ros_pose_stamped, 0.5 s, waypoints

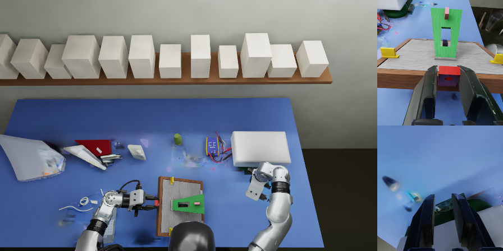R 315 -243 87, -1 -1 -100, 47 88 -1, 19. L 212 150 136, 3 -91 -41, -100 -6 4, 22. Camera 49 15 1095, 46 2 -89, 4 -100 -1
right_pose: {position: {x: 0.3153, y: -0.2429, z: 0.0871}, orientation: {x: -0.241, y: -0.970, z: 0.007, w: 0.003}}
right_gripper: {position: 0.0192}
left_pose: {position: {x: 0.2120, y: 0.1501, z: 0.1355}, orientation: {x: 0.616, y: -0.569, z: 0.385, w: 0.386}}
left_gripper: {position: 0.0220}

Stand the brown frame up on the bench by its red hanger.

right_pose: {position: {x: 0.3152, y: -0.2430, z: 0.0870}, orientation: {x: -0.242, y: -0.970, z: 0.007, w: 0.004}}
right_gripper: {position: 0.0195}
left_pose: {position: {x: 0.2415, y: 0.1154, z: 0.2169}, orientation: {x: 0.582, y: -0.539, z: 0.437, w: 0.425}}
left_gripper: {position: 0.0002}
